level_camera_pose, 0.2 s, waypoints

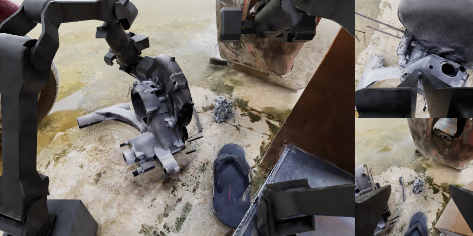R 180 237 494, 0 65 76, 100 -1 1, 86. L -114 435 593, 29 94 15, 79 -15 -60, 4. Camera 687, 1 72 69, 100 -2 0
R545559373500565576600499501086 L472609398529594515579485440004

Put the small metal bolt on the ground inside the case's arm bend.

L470605398529594516579486441000
